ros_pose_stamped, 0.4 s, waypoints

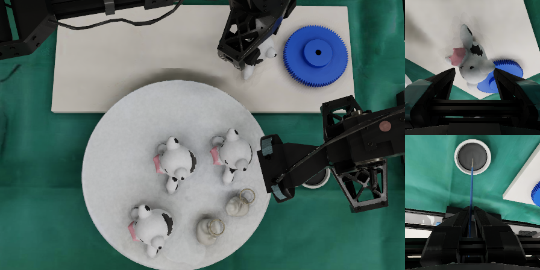R -48 -234 114, 4 -32 -95, 98 22 -4, 3. L 157 -108 76, -1 -21 -98, 80 -59 12, 56. Camera -126 8 677, 20 -3 -98, 1 -100 3
right_pose: {position: {x: -0.0481, y: -0.2338, z: 0.1137}, orientation: {x: 0.615, y: 0.771, z: -0.115, w: 0.115}}
right_gripper: {position: 0.0025}
left_pose: {position: {x: 0.1575, y: -0.1081, z: 0.0762}, orientation: {x: 0.889, y: 0.445, z: -0.050, w: 0.093}}
left_gripper: {position: 0.0557}

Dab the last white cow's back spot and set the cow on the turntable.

right_pose: {position: {x: -0.0481, y: -0.2338, z: 0.1137}, orientation: {x: 0.615, y: 0.771, z: -0.115, w: 0.114}}
right_gripper: {position: 0.0000}
left_pose: {position: {x: 0.1576, y: -0.1087, z: 0.0772}, orientation: {x: 0.889, y: 0.445, z: -0.051, w: 0.095}}
left_gripper: {position: 0.0524}
